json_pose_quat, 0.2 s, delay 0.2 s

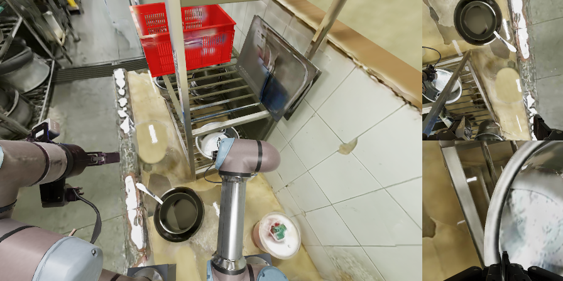R 684 -186 295, 30 -2 -95, 95 -4 30, 5. L 377 276 972, 49 -2 -87, 1 100 -1, 88. Camera 133 -9 1432, 53 -8 -85, -8 -100 4
{"right": {"position": [0.684, -0.186, 0.295], "rotation": [0.111, 0.715, 0.683, 0.104], "gripper": 0.005}, "left": {"position": [0.377, 0.276, 0.972], "rotation": [0.252, 0.003, 0.968, -0.007], "gripper": 0.088}}

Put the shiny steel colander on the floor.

{"right": {"position": [0.670, -0.185, 0.295], "rotation": [0.115, 0.732, 0.664, 0.102], "gripper": 0.000}}
